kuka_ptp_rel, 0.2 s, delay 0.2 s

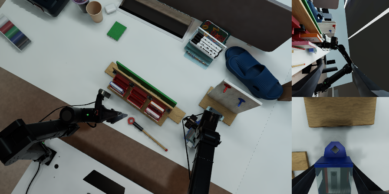R joints 9 114 87 -47 5 17, 434 -248 44, 25 -4 -97, -16 -99 0, 74. L joints -21 91 22 84 40 -98, 306 65 208, 47 -86 20, -10 17 98, 72. Camera 248 -73 1126, 17 10 -98, 48 -87 0

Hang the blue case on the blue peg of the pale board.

R: PTP_REL {A1 0.05, A2 -1.42, A3 -1.82, A4 2.13, A5 0.53, A6 -0.46}
R: GRIP(61.2)
L: GRIP(72.6)
